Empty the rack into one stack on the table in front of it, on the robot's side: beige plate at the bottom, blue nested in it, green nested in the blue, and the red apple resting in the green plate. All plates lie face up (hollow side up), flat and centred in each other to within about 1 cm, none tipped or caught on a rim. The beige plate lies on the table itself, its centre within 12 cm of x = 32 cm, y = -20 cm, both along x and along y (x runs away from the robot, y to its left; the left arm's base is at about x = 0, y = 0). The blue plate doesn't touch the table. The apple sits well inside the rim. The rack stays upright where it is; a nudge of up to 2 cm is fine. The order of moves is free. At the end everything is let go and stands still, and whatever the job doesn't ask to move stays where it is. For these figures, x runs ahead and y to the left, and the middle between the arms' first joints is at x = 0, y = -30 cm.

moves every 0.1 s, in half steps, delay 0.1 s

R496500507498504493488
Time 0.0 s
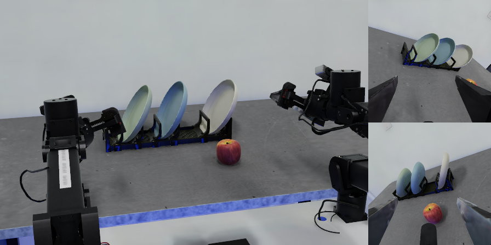C519 R563587538440512579573547549091 L451591508516519597592460493090

R495500513495508486488
R488500538494516476481
R483500558492520467487
R481496569495522464482
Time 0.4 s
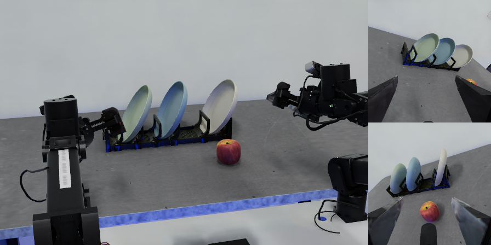C519 R560588542444523580580541544071 L451591508516519597592460493090

R480490573496522466487
R484492554498516477493
R484494554497516479487
R478496563496516474488
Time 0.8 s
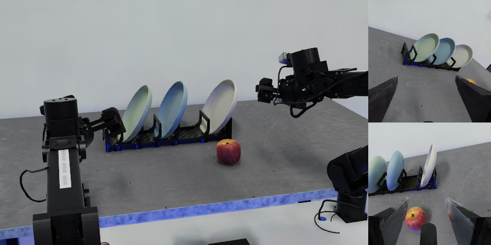C519 R556589553459537583591526533053 L451591508516519597592460493090

R481496559498514477493
R481496559498514477487
R477496566496516474488
R478500563494514476493
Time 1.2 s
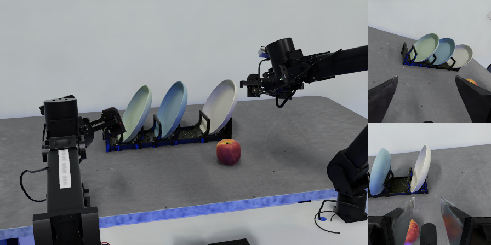C519 R552588565473545585596512524036 L451591508516519597592460493090

R481504561492514473494
R480502565493516471495
R482504557492514473500
R482506555493516471500
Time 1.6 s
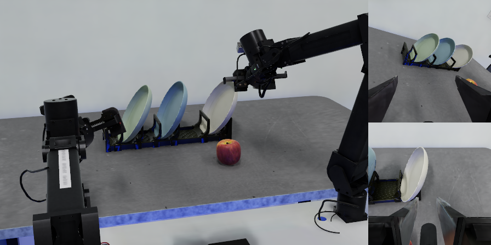C519 R547588577488552584599497516028 L451591508516519597592460493090

R480506563491518469500
R487508550492514473500
R490512547490514473500
R490508549490514473500
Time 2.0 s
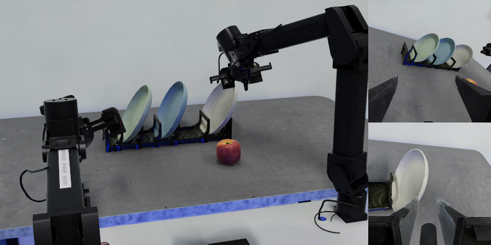C519 R542588587504557582598481508028 L451591508516519597592460493090

R488512547492514473500
R499512522494510482500
R503512519496508484500
R502510525495508486500
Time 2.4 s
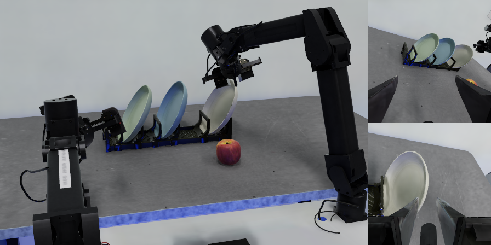C519 R540588595516559579595469503028 L451591508516519597592460493090

R501514527495508486500
R505516522495508486500
R506512518497508489500
R506512516499508489500
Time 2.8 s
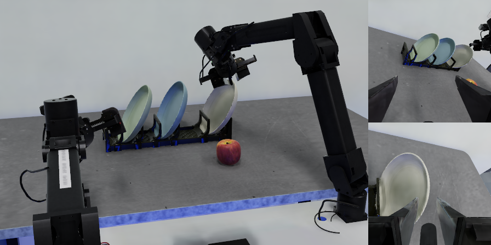C519 R539589599522559577593463501028 L451591508516519597592460493090

R506512516499506489500
R506512518496506491500
R504510516496506491500
R506510508498504493500
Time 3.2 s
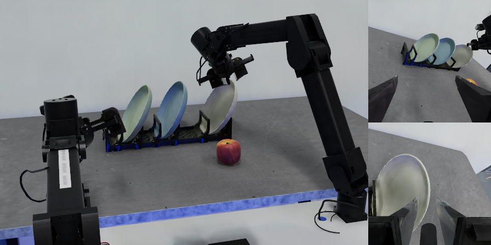C519 R539590601526559576591459500028 L451591508516519597592460493090

R505510503499504496500
R505510503
R505508503
R505508503
R505510503
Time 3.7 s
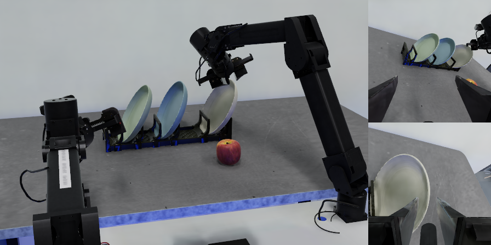C519 R539590602528559576591458499028 L451591508516519597592460493090

R503508503
R502504500
hold
hold
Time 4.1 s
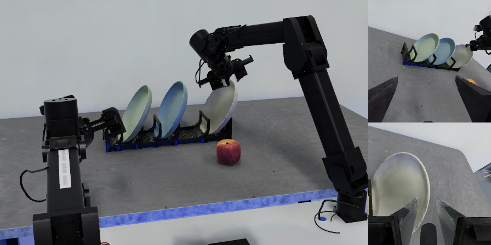C519 R539591602529559575590457498028 L451591508516519597592460493090

hold
R505508512
R510516525
R513520532
R509522529
R503518521
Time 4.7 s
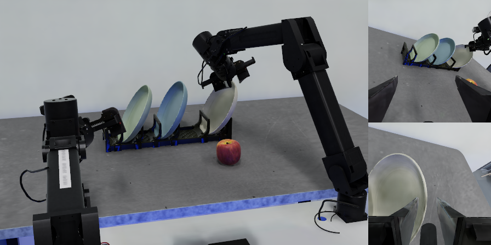C519 R542593606531558575590457497028 L451591508516519597592460493090

R500516516
R498512510498496500493
R497510505498498500493
R495506503498498500476
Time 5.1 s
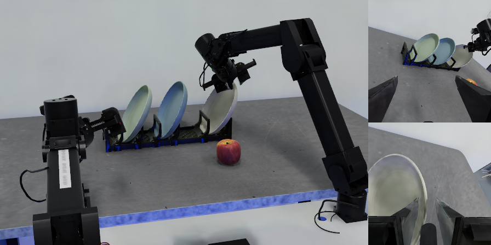C519 R543595609531558575590457497023 L451591508516519597592460493090

R496504501498498500479
R498502500500498500492
hold
hold
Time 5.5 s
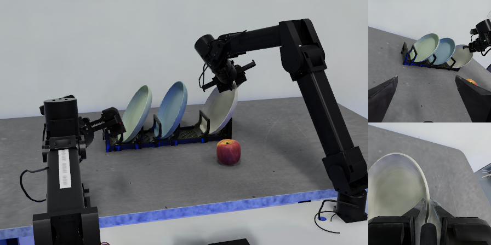C519 R543596609531559575590456498006 L451591508516519597592460493090

hold
R504488501
R508478502
R517460504
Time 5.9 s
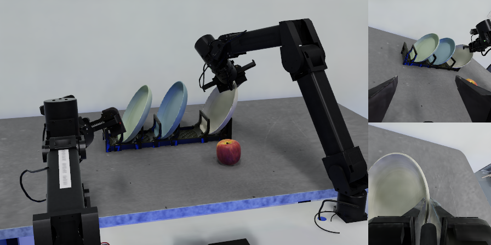C519 R543596609530559575590456498005 L451591508516519597592460493090

R524442504
R532428502
R533426500
R534428496
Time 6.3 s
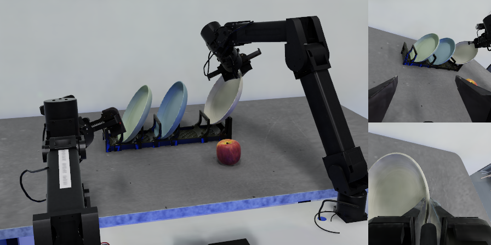C519 R547586610530559575590457498005 L451591508516519597592460493090

R534430494
R522456493
R511482497
hold
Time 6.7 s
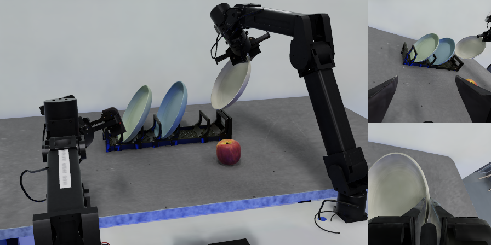C519 R552575610530558575590457498005 L451591508516519597592460493090

hold
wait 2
R503502478496500507496
R506506458495498513496
R502518441493498521496
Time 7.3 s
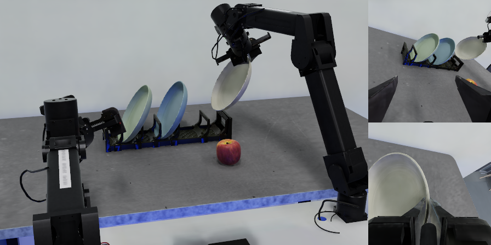C519 R553576607529561574591458499005 L451591508516519597592460493090

R494524435494500525496
R487530437493500527496
R483532438494498525496
R480532439496500526496
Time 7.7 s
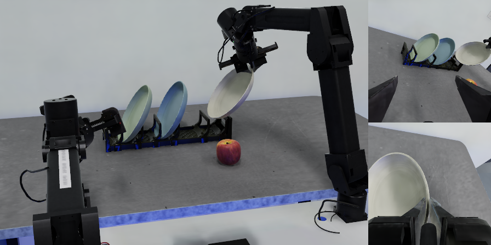C519 R553582594520569570595470503005 L451591508516519597592460493090

R480532441496500524496
R478532441494500523496
R476534440494500523496
R475534442495500521496
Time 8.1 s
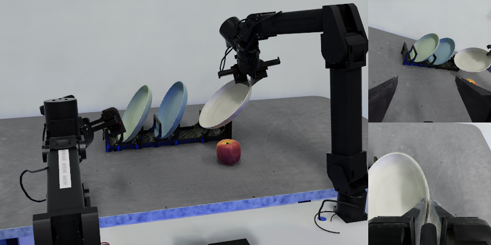C519 R550589582510574566598483504005 L451591508516519597592460493090

R471534443495500521496
R469534445494500523496
R468532447497500522496
R466532448497500522496
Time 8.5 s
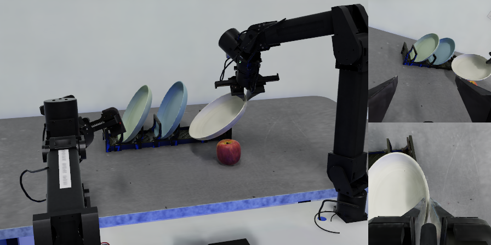C519 R545597570501578563600495506005 L451591508516519597592460493090

R462534447496500524496
R461534449494502523496
R458534452494500523496
R455536456496500526496
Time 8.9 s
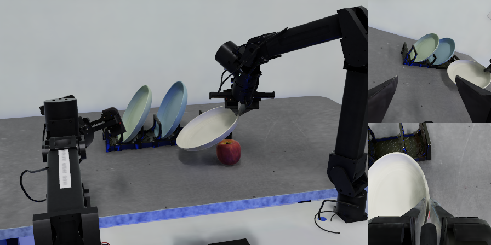C519 R538605560491580559600507507005 L451591508516519597592460493090

R455536458496500526496
R452538459495500528496
R450538461495500530496
R449538465495498528496
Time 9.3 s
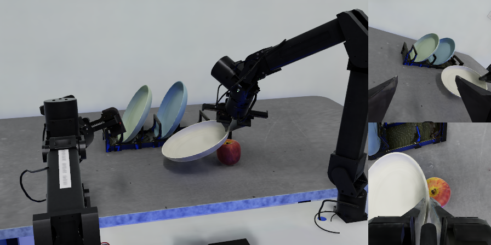C519 R530614551479581555598521507005 L451591508516519597592460493090

R448540468497498530496
R450544471495498530496
R453540474495500528496
R465522485497500520496
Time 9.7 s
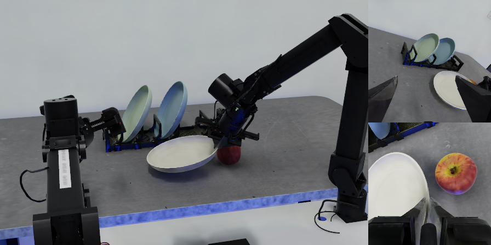C519 R522623544466578552593536507005 L451591508516519597592460493090

R475518492498500516496
R481522493499500514496
R482526491499500512496
R483520494500500510496
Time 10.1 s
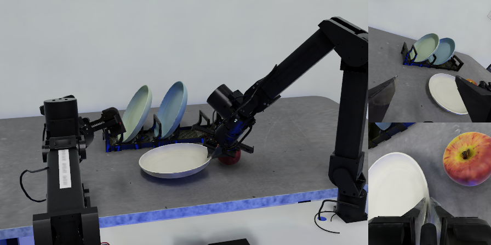C519 R518629542459576550590544506005 L451591508516519597592460493090

R484514496500498510496
R488510497500498508496
R489510495500498508496
R489510495500500508496
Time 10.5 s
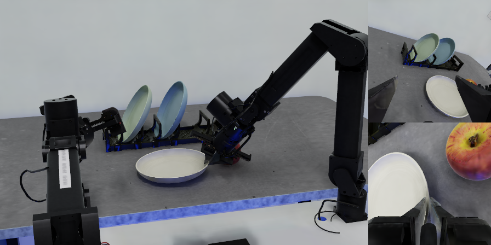C519 R516632541456575549588548507005 L451591508516519597592460493090

R489510495500500508496
R491510496
R495504497
hold
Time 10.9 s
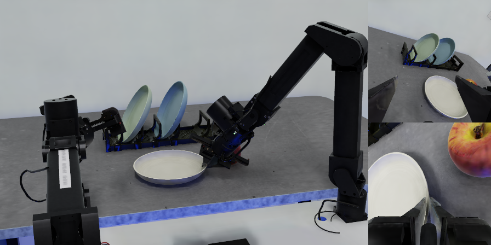C519 R514634540453573549586551506005 L451591508516519597592460493090

hold
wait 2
R500500498500500500514 L510496519494502499487
R500496500500500500507 L522494536488504499487
R502492500500500500506 L526484554490500500481
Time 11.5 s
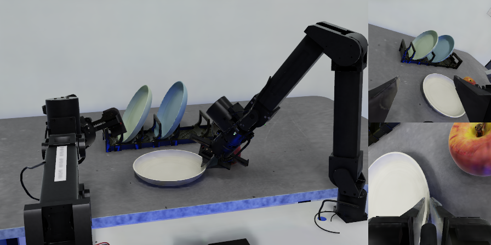C519 R514634540453573549586551506011 L453592510519523595591459492081

R506492500 L525478564492498500487
R508492500 L526478570492498498494
R506494500 L515480547
R511488499 L519480546499498498488
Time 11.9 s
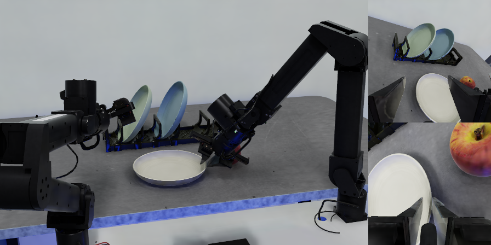C519 R514632540452573549585552507014 L459591521521531593591458493066

R513480497 L527482558494500499488
R517476498 L532482568492502498493
R513486499 L519484546
R518484502502494492515 L519486546497500497487
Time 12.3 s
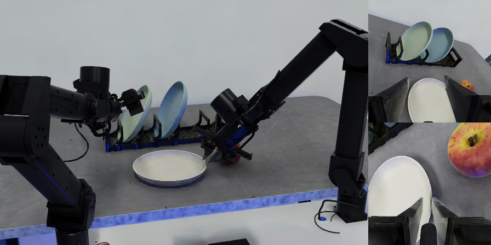C519 R516629539452572549585552506014 L464589531523536590590457494054

R526480504503488486515 L527486558494500499488
R532472506504484484508 L534484568492500498494
R522484501503488488500 L522488545
R526490504503486486513 L520492544494500499487
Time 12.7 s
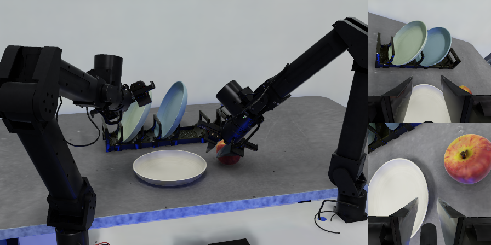C519 R520624540453574547587548513028 L470587541524541588590456495043

R533488508504482483513 L527492558492500498487
R541484510505480481507 L534490568490502500493
R527490507503484486500 L520496542494500500500
R530492505503484486513 L520498542492500500495
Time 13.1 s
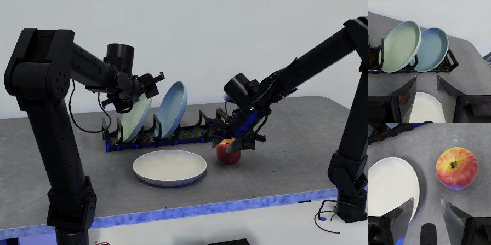C519 R526622541455577545589540522041 L475586551526544586589455496030

R535488509504482483513 L527496556490500500495
R542482513507478481507 L534494568490500500500
R529488507503484486500 L522500543492500500500
R529490507503484486513 L520502542490500500500
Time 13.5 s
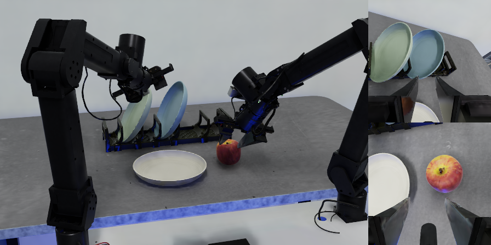C519 R532620543457580542589531532053 L481584561527548583589455497026

R535486509504480484513 L527498556488502499500
R542482513504478483507 L535498566488502499500
R527488507503484486500 L523506541490502500500
R528490505503484486513 L525508541488502499500
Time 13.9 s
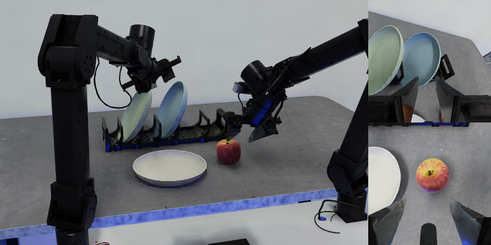C519 R539617546460583540588523542065 L485583572528553580589454499026

R533488508504480484513 L531504555488502499500
R534486511506480483507 L534504562486502499500
R524490504503484486500 L525510541488502499500
R518492502502486490513 L518514533490502500500
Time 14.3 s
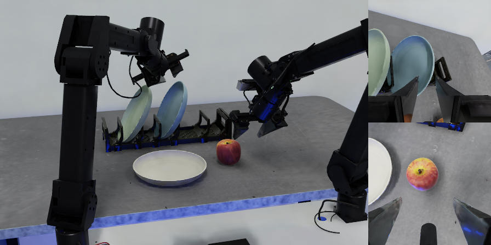C519 R545615548464585538585513551078 L491581582529557577589454501026

R516492504502486492513 L518516533490502500500
R514494503502488492507 L519518532490502500500
R510494502502490492500 L515518524492502500500
R510494502501492494500 L514516520494502500500
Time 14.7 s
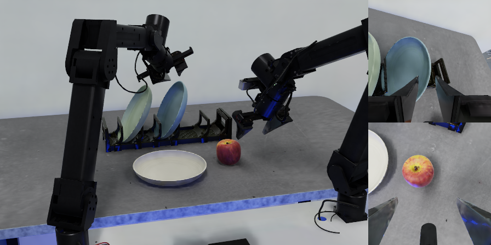C519 R547614548465586536581508558090 L494582588530560574588453502026

R508494502501494494500 L510514519494502500500
R508496502501494496500 L510514517494502499500
R508496502501494496500 L509516515
R508496502 L508516516494500500500
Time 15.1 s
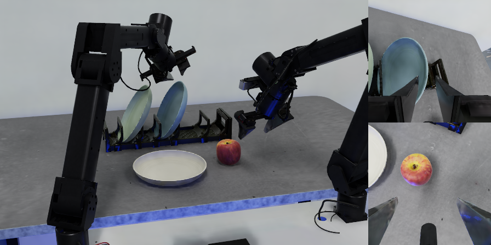C519 R549614549467587536579505561090 L496583591531562572588453502026

R506494501501496496500 L508514516
R501494502 L504514509
R501496502 L503514505
L501512504
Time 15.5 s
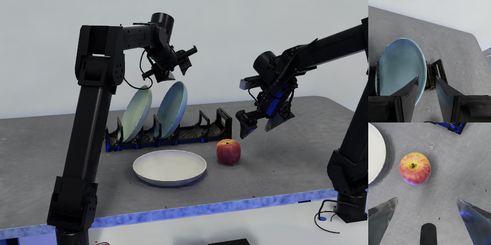C519 R550613549467588536578504562090 L497583593531563571588453503026

L501514504
L501514504
L501514504
L501510502
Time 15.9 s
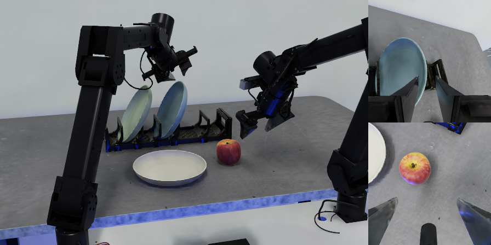C519 R550613549467588536578504563090 L497584593531563571588453503026

hold
hold
hold
L505514512
L511526523
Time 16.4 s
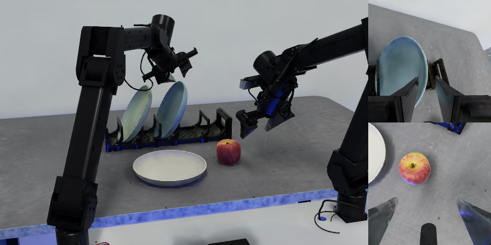C519 R550613549468588536578503563090 L497585594531564570588453503026

L514532528
L514528526
L511514523
L508508518
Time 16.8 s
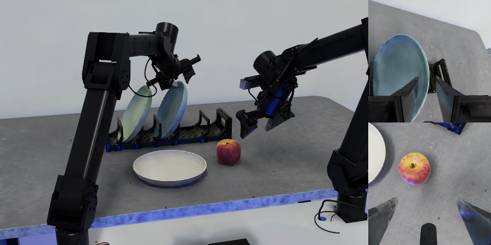C519 R550613549468588536578503563090 L499591598532564570588453503026

L503506511500500498493
L502504507500500500493
L499502504500500500476
L498502501500500500480
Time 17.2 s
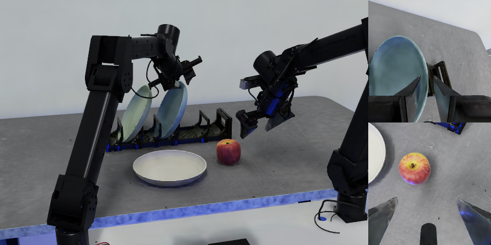C519 R550613549468588536578503563090 L500592600532564570588453503013

L498502500500500500493
L500502500500500500495
L500502502500500500495
L498500501500500500495
L504490499502502499495
L509480498507504498495
L516462494512508495495
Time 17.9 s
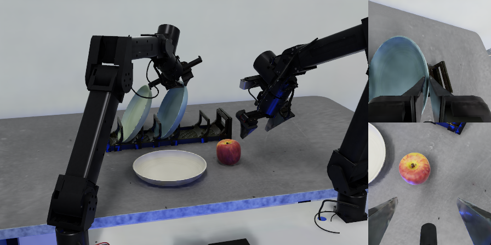C519 R550613549468588536578503563090 L500592600532564570588453503006

L525442492516512494495
L534424488521514497495
L537418485522512501495
L538422481522512503495
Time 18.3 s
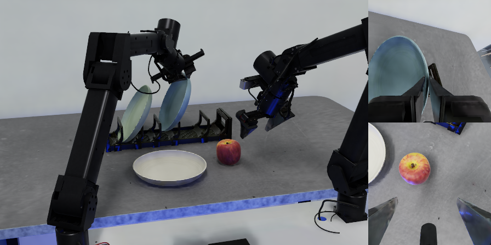C519 R550613549468588536578503563090 L504584599537558573587451495005

L532424481521510505495
L517444490516506502495
L505466497510502500495
L498482501
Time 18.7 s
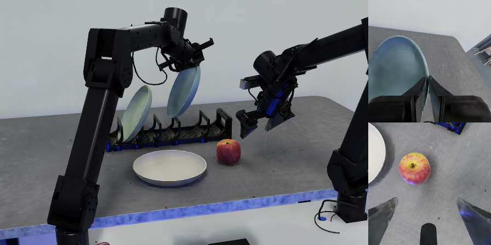C519 R550613549468588536578503563090 L510575596541552575587453485005

L496486501
L496486501
L496486501
L498488501
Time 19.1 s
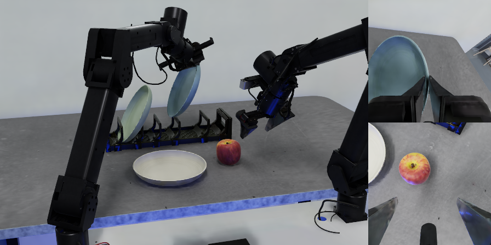C519 R550613549468588536578503563090 L510574596541551576587453485005

L498492501
hold
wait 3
L505500481500506506495
L512504462503510513495
